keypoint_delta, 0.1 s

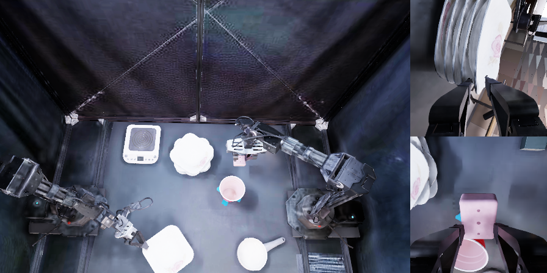R 176 1093 421, -12 99 -9, 99 12 4, 35. L -182 1149 97, 74 49 -46, 49 -86 -14, 15. Camera 1243, 3 90 43, 100 -3 0

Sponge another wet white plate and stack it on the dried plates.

R497539519554507487485495484 L487499502497504498502496497
